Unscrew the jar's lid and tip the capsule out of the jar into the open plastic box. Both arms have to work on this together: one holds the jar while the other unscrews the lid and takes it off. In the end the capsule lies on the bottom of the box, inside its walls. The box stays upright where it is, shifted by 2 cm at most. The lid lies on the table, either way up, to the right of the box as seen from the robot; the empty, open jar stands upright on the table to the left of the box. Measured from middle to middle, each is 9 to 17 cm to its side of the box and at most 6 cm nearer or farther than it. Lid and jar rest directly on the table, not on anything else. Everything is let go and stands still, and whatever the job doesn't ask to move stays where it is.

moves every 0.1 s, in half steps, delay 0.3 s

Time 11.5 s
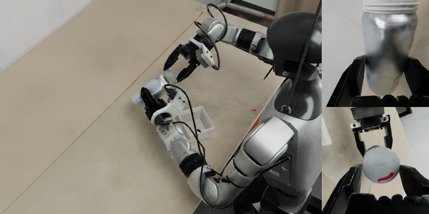C547 R507722487432548445439421506049e580707498 L493733483465508594557581514048e533733400

R505504503497506496490
R511508504496512490490
R523514504490530479490
R529514505485544472490
R539520505479560463490
R544520509476568457490
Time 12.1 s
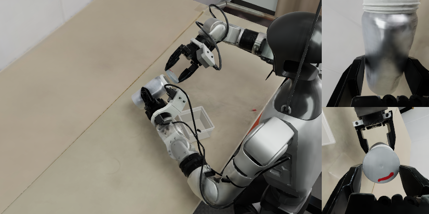C547 R509724488431551448436424511049e583708499 L493733483465507594557581514048e533733400

R551524516474574454490
R554528517474576454490
R556532519475578451490 L504502497498502502490
R558536520475578449490 L505502495499504504490
